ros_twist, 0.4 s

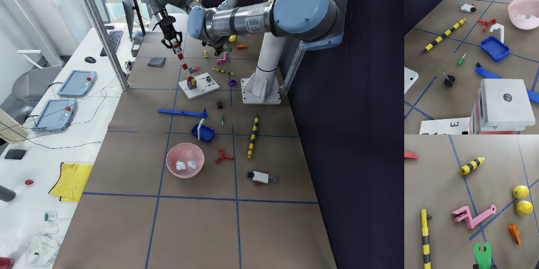R 282 -209 196, -24 -64 -73, -32 -66 68, 16. L 560 2 320, -41 47 -78, 86 50 -15, 34. Camera 360 1117 1016, 3 -58 -82, -100 -4 -2

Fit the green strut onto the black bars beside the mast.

right_twist: {linear: {x: 0.000, y: 0.001, z: -0.001}, angular: {x: 0.00, y: 0.00, z: 0.00}}
right_gripper: {position: 0.000}
left_twist: {linear: {x: 0.000, y: 0.000, z: 0.000}, angular: {x: 0.00, y: 0.00, z: 0.00}}
left_gripper: {position: 0.035}
